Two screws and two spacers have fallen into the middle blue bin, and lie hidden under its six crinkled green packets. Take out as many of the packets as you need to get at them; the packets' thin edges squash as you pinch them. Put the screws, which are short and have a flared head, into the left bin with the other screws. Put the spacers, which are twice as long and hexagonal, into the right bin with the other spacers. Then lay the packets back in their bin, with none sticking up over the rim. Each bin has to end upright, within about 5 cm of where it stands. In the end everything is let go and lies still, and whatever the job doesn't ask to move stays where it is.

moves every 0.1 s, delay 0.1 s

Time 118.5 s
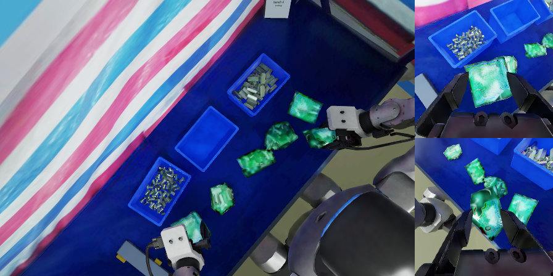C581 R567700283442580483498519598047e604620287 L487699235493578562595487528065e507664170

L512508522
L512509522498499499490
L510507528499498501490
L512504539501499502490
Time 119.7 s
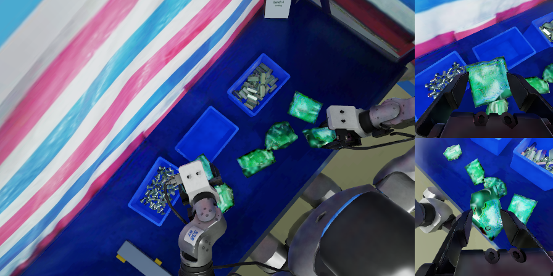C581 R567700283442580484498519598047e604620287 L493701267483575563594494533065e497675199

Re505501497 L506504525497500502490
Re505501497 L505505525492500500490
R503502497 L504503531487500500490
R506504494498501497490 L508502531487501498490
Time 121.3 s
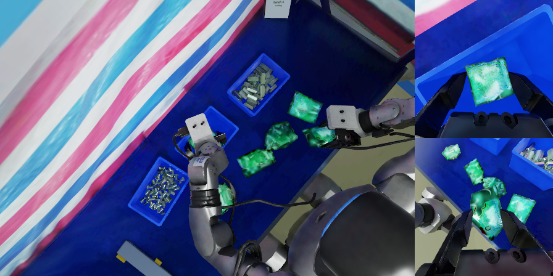C581 R567700283442580484498518598047e605620287 L495722285485591540593499537073e501675227

R459501500 L506457506513503504500
R471500500 L506465506510503503500
R472500500500499497490 L508471497509505502500
R467500502501499497490 L510474488509507502500
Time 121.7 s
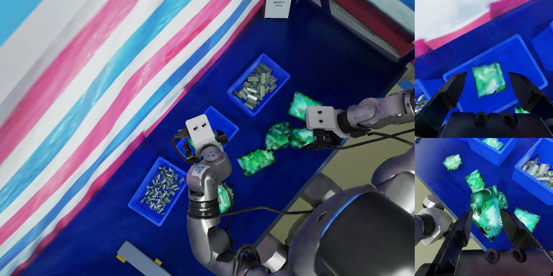C581 R555701283443580483498519598047e607627289 L495712285482585549593499537073e500676223

R459500502 L512471483510508502500
R474500505501500496490 L513475491509507501500
R475501505501501495490 L515485484506509499500
R470501505501501496490 L515494475503510498500
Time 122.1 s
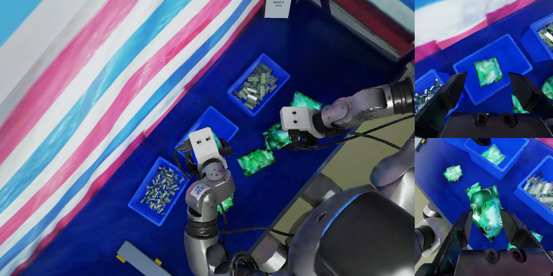C581 R543701282444581482497520598047e605641295 L497705279483581557595497532073e499678215

R461499502e463529517 L517498467502512498500
R476501505501501496490e472514511 L516496479503511499500
R475502504500501496490 L515496478503511499500
R469501503500501497490 L515497473503511498500
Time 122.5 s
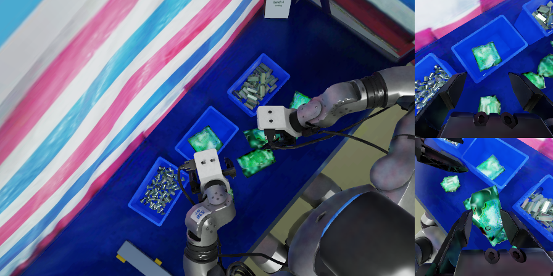C581 R531701283446582482497520598047e594650300 L501706268491581558597494523073e498679204

R459498502 L515500466503511498500
R471498505 L511497478503509500500
R470498505500501499490 L509497478503509501500e504491471
R464496504 L511499473503509500500e506487464
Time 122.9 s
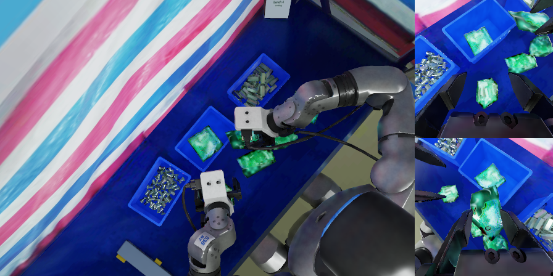C581 R520703283449584482498520598047e580655301 L506706256501580560599490511073e501677191

R455495503500500500490 L513501465502510499500
R468495506 L510497480504508500500
R469499506501501499490e469504492 L503495494504505502500
R464501505e465503488 L500495502503502502500
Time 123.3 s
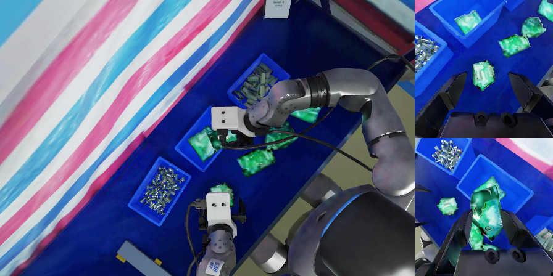C581 R508705283452586481499521598047e568656299 L509707247508579560599488503073e503673180

R459500503500500500490
R472510510502501499490
R486525506501500498490 L502501500
R492532505501500498490 L503501500
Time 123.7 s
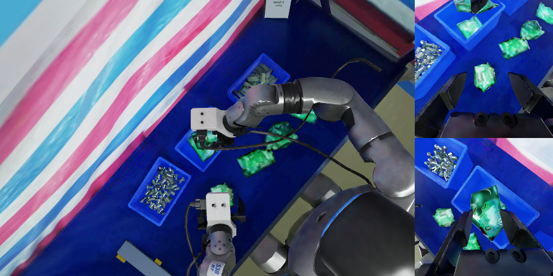C581 R499711283456587480499522598047e558658294 L508706247507579561599489503073e504673180

R492532503501499498490 L502501500
R493517503501499500514 L502501500
R494503504501500502508 L503501500
R497495503501500501506 L502501500
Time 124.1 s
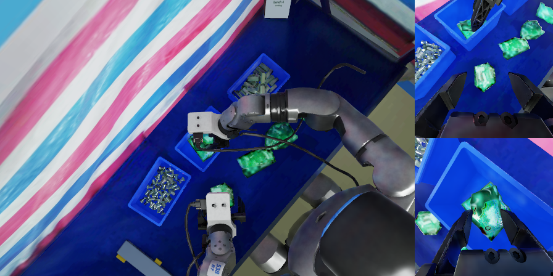C581 R498720283457588479498523597051e555661291 L508706247507579561599489503073e504673180

R498494503 L502501500
R498479502501500502500 L503500500
R498464502501501504500 L502500500
R494456497499500506500 L503501500e498496498
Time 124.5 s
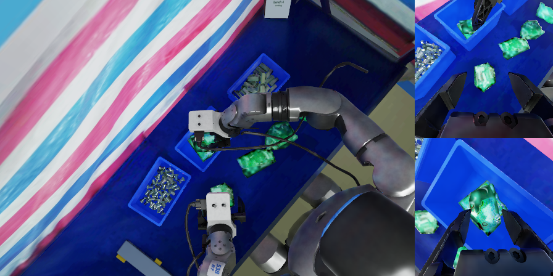C581 R499718285458589482500520598054e557660293 L508706247506579561599489503073e504673180

R503458492499498508500 L503501500e498496498
R515461495500498508500 L503500500
R517466495500498508500 L503500501
R519476492500496508510 L503500500
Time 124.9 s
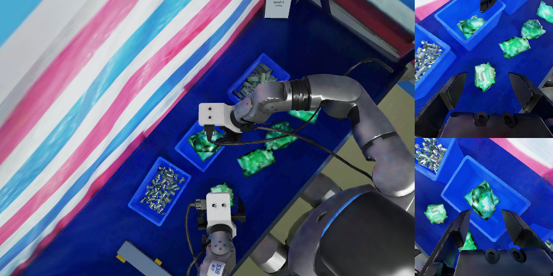C581 R505708287453587484500519598054e565658298 L508707247506579561599490503073e503672180

R525485495501496508510 L503501500
R530489498501496508505 L503501500
R528488497502496508506 L503501500
R528489498502495509506 L502501500
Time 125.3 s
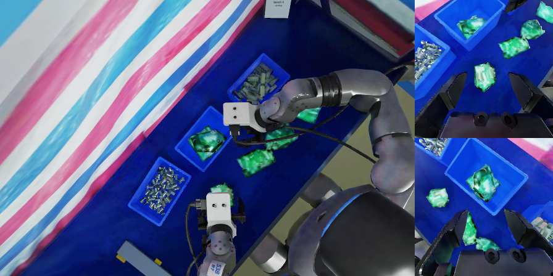C581 R519707286451585483497518598066e581657300 L508706247506579561599490503073e503672180

R528490499503496509500 L502501500
R528490500503496509507 L502501500
R527490500503495509507 L502501500
R525491502503495509500 L502501500
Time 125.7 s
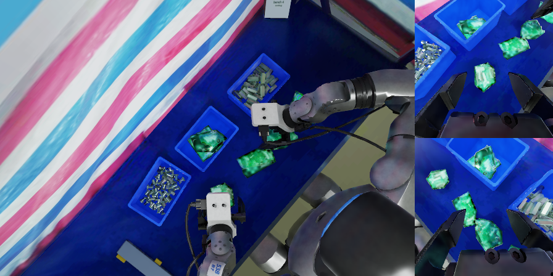C581 R532708287448584483495517598074e595654299 L508706247507579561599490503073e503672180

R513490501503496508500 L502500500
R507490501503497507506
R507492502503497506506
R511494503503498505500
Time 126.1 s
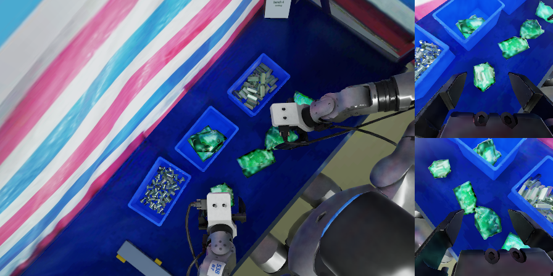C581 R542708288444582484492514599081e604647296 L509707247507579561599489503073e503672180

R507494502502498506500
R504493502502498505500
R502494502502498504500
R503495502502498503500
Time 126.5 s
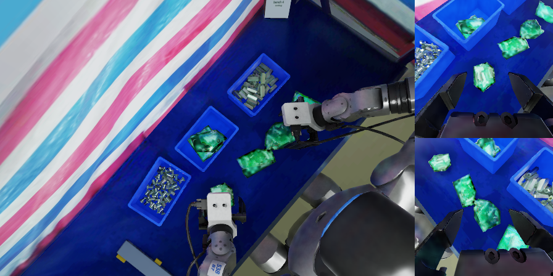C581 R546707288442580484491513599081e608643294 L509707247507579561599489502073e503672179

R503496502502498503500 Le498495498
R504496502502498503500 Le498495498
R503496501501499503500
R501496501
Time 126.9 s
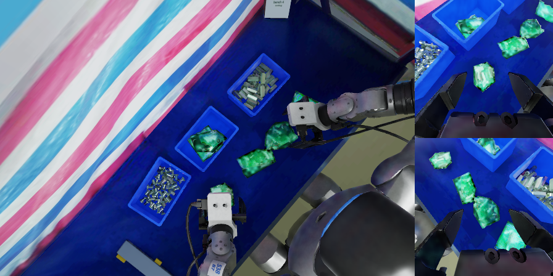C581 R548707288441579485490512599081e609640293 L509707247507579561599489502073e502671179

R498497501
R498497502
R498498502
R498498502
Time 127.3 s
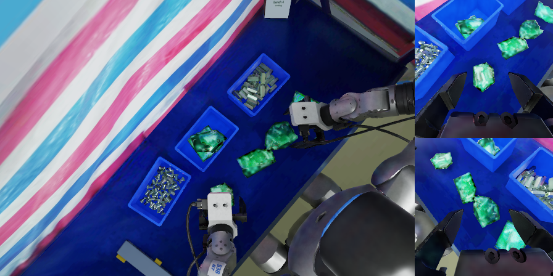C581 R549707288440578484490512599081e609640293 L509706247507579561599489502073e502671180

R498498502
R498498501
R498498501
R498498501
R498497501
R498498501
R498498501
R498498501
R497498501
R497513500505499495500 L500516500495501503500
R496528499509498490500 L500531500489501506500
R498524499508498491500 L499527499490501506500
R503526501509499490500 L500529496489501506500
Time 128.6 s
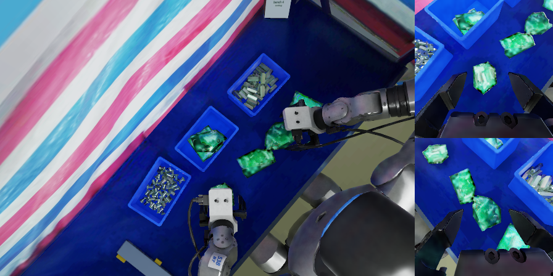C581 R547713287446583487488508599081e607647294 L509713248505583555600493502073e502674183

R503529503509500490500 L499533495488500506500
R501529501507499493500 L500532497492500505500
R505524503505500495500 L501527495495500503500
R503513503503500498490 L500515498499501502489
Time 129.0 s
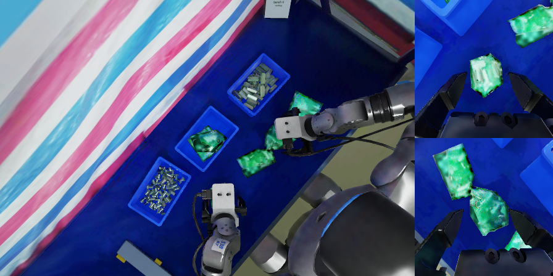C581 R548722286453588492488502599081e604655294 L509722247501589547600498503073e503678187

R500504502501500500490 L500506500500501501489
R503503500500500498460 L503504497498501500460
R503502500500500498460 L504504496498501499460
R503502500500500498460 L503503496498501499460
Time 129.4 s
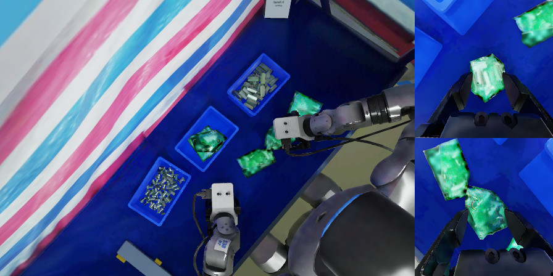C581 R547723287451587495489500599062e604656294 L508723248498588548600500503050e503678186

R503502500500500498460 L503503496498501499460
R503493500500500498460 L502495496498501499460
R502485501 L501487497
R499467501494500502490 L501468500503501494490
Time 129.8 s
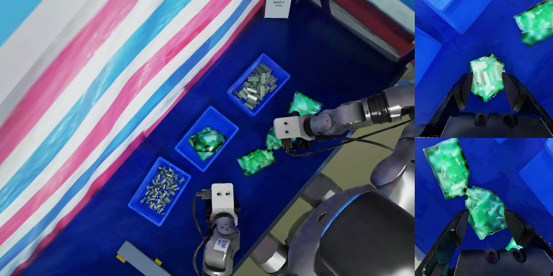C581 R548723288453588495489500599061e604655294 L508723247499589547600499503049e503677186

R491451502489500509490 L499452505509500490490
R489442501485500512490 L499445505512500487490e484469488
R486440498483500513490 L500443506513500486490e486465487
R487459497488500510490 L502461507510500490490
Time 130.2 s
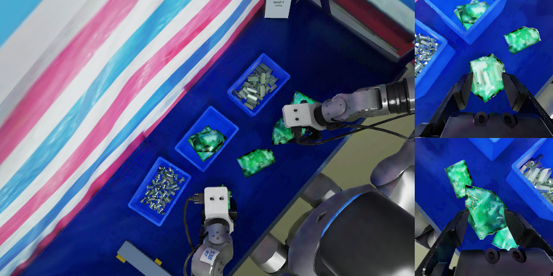C581 R549708290449585486489510599060e607643294 L507708246507585552599490503049e499671184

R489479496494500507490 L504479507507500493490
R493493497498500504490 L503493504503500497490
R496495500 L500497502
R496495501 L500498501
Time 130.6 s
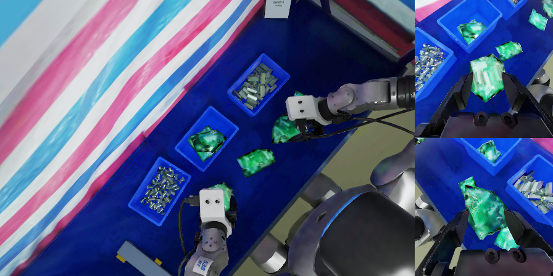C581 R547701289444580479489517598060e607636293 L507701248514580558598482502049e498666182

R496496501 L499498501
R496496501 L499498501
R496496501 L499499502
R496496501 L499499502
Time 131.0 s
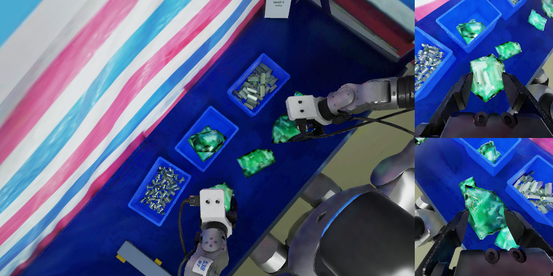C581 R547701289444580480489517598060e607636293 L508701248514580558598482502049e498666182

R497496501 L499499502
R497496501
R496496501 L499499501
R496496501 L499499501
R496496501 L499498501
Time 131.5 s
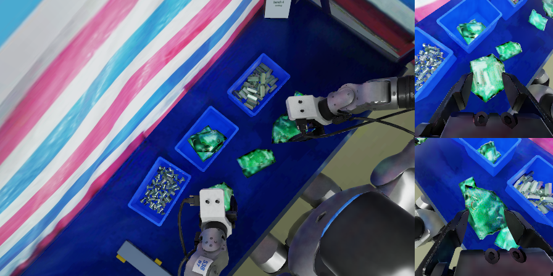C581 R547701289444580479489517598060e607637293 L508701248514580558598481502049e498666182

R496496501 L498499501
R496496501 L498499501
R481497500501503500490 L498499501
R466497499503506499490 L499499501
R460498498504507498490 L499499501
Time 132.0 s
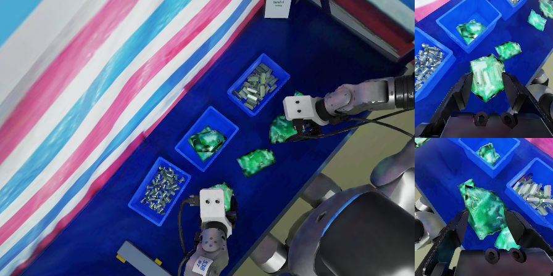C581 R543701288443580481490517598060e606640294 L508701248514580558598481502049e498666182

R465500500504509495490 L499499501
R465501500504509495490
R465501499504509495490
R464501500504509496490
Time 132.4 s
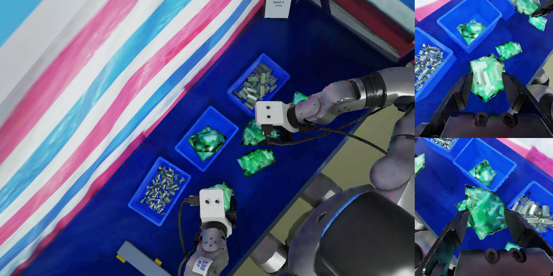C581 R526701287444582490500512599060e591653300 L507701248514580558598482502049e498666182

R462500500504510496490
R462500500504509497490
R461499500504509497490
R460498502505509497490
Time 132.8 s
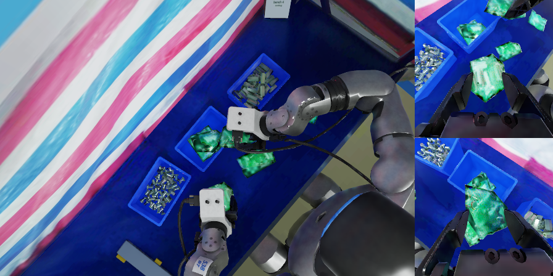C581 R513702285448585500510507599060e575658299 L507701248513580558598482502049e498666182

R459497501504509498490
R461503502504510497490e458510481 Le498494499
R461509502503509497490e459511477 Le498494499
R470505504503507499490
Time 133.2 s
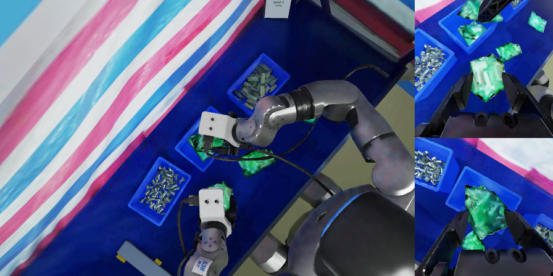C581 R501705283452588506519504598060e563661295 L507701248513580558598482503049e498666182

R484511511504505499490
R491519505501501499490
R493527501500500499490
R494531501500500498490
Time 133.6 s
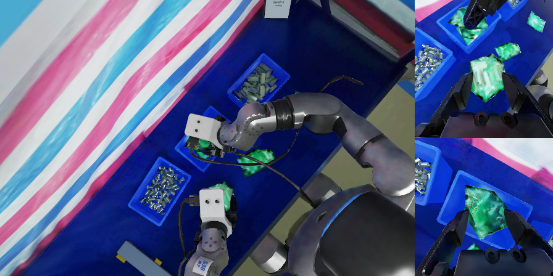C581 R497713284457590510524501597060e556664290 L508701248514580558598481502049e497665182

R494517501501499500514
R493503501501499501508
R495494501501499501506
R495491500
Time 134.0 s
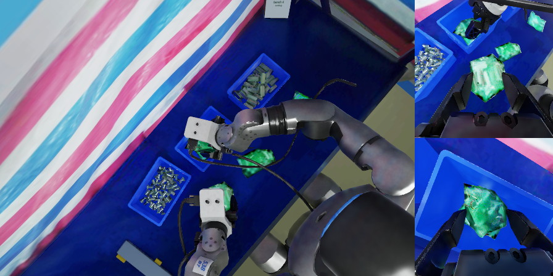C581 R497720285459591510524500597069e555665288 L507701248514580558598481502049e497665182

R494475498501499504500
R493460498501499506500
R492455495500498507500
R503459497499497507500e513501507
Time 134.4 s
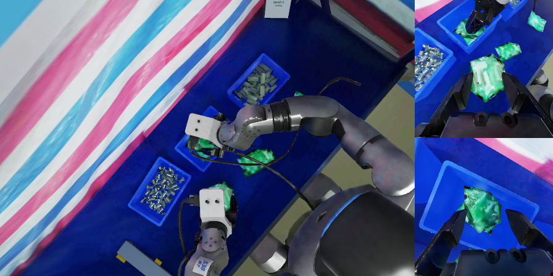C581 R497713286457589512525499597069e557665290 L507701248514580558598481502049e497665182

R515463501499498508500e523507509
R518467504499498508500
R519474505500498508500 L496501515499502500490
R523485504499497507500 L493501529498503500490e484503536
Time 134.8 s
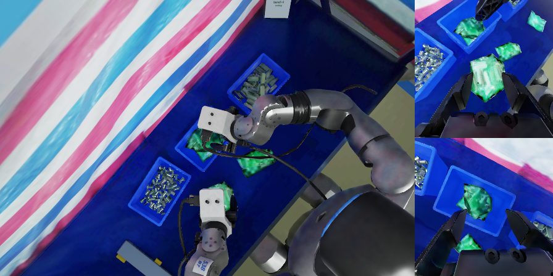C581 R505705289453587512525500597069e566667293 L507700250514580559598482501049e496665185

R528490506499497506500 L492504537495503498490
R516489502499497506500e522506501 L498510520493502496490
R516489503499497506505e523506499 L498510520493502496490
R521491507499498506505 L494508526494503498490
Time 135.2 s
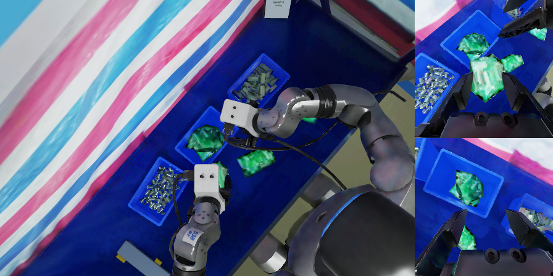C581 R515705291451586510525503597069e576668295 L504700261516581557598482498049e492666197

R529492513501499506500 L491504538496504499490
R517490507501498506500 L491506524495502499490
R516490507501498506500 L490507524495501500490
R521491510500498506500 L491505530496502500490
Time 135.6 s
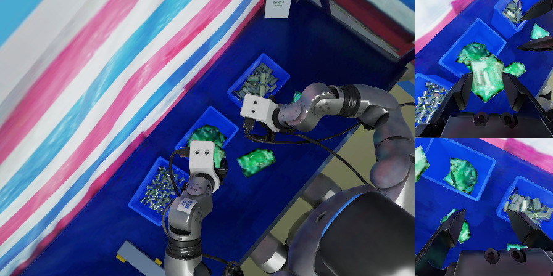C581 R526706294448585508524505597073e590668294 L502702272520583551598480495049e490665211

R530494514500499506500 L491503539496503499490
R516491510501499506500 L490504526496501500490e501483528
R516490511502499507505 L492513515496501500490
R522491512501499506505 L496521509497501500490
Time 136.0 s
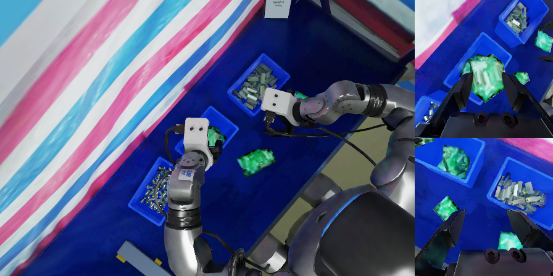C581 R536706297446584506524508597075e602664291 L500703282523585547597478493049e491662221

R531494516502499505500 L496524511497501501490
R527491516502498508500 L498523509498501501490
R528491518502498508500 L498523506497501502490
R527490519503499508500 L498523504498501502490
